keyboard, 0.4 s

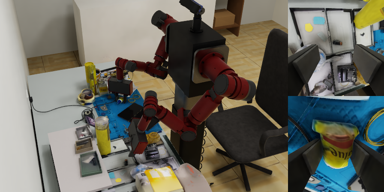R -147 1257 1794, 0 100 0, 94 0 -34, 44. L -65 1153 1228, -33 93 13, -21 -20 96, 56. Camera 1276, 0 56 83, 100 0 0

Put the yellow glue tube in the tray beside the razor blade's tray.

R> r20 x4 L> x1
